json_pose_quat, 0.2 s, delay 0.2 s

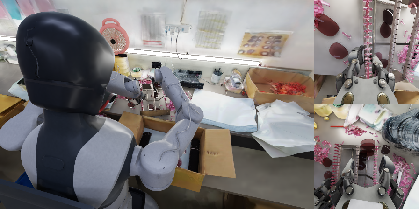R 692 -96 281, 68 26 -69, 37 -93 1, 76. L 547 -4 203, 54 -6 -84, 30 -92 26, 15. Camera -181 -279 935, 68 15 -71, 22 -98 0
{"right": {"position": [0.692, -0.096, 0.281], "rotation": [0.070, -0.902, -0.175, -0.389], "gripper": 0.076}, "left": {"position": [0.547, -0.004, 0.203], "rotation": [0.083, 0.941, 0.184, 0.270], "gripper": 0.015}}

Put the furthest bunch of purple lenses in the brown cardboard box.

{"right": {"position": [0.707, -0.089, 0.286], "rotation": [0.068, -0.902, -0.157, -0.397], "gripper": 0.078}, "left": {"rotation": [0.084, 0.942, 0.184, 0.270], "gripper": 0.000}}
